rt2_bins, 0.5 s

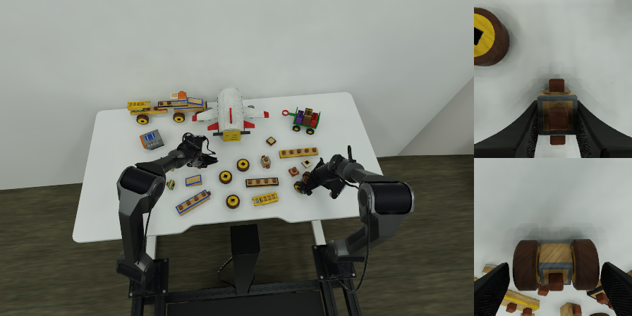R 281 -274 48, 24 22 -94, -67 75 0, 87. L 412 136 21, 34 -5 -94, -14 -99 1, 31. Camera -145 19 1007, 50 -3 -87, -7 -100 -1

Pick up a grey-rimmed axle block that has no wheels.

0 128 128 128 128 128 128 29 121 151 143 128 126 148 255
